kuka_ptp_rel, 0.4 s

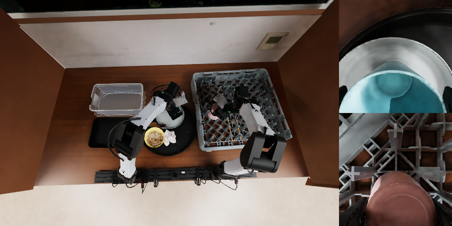R joints -13 97 65 -45 -22 -56, 351 -263 90, 30 31 -90, 73 -69 0, 63. L joints -31 117 90 -48 9 30, 368 -12 78, 13 -29 -95, -90 -44 1, 95. Camera 35 25 895, 36 0 -93, -4 -100 -1

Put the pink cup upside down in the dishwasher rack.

R: PTP_REL {A1 0.05, A2 -0.11, A3 -0.09, A4 0.24, A5 0.03, A6 -0.10}
R: GRIP(82.4)
L: PTP_REL {A1 -0.07, A2 0.19, A3 0.13, A4 -0.12, A5 -0.14, A6 0.62}
L: GRIP(53.0)
